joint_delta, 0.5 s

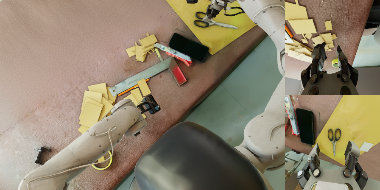R joints -22 -17 34 -69 -11 -40 76, 452 -526 107, 22 15 -96, 58 -82 0, 85. L joints -5 -77 15 -101 10 -7 -73, 300 -8 47, 0 0 -100, -99 11 0, 32. Camera 194 25 1173, 15 -12 -98, -64 -77 0

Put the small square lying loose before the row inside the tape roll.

R500500500500500500500501 L504378513623455557515501
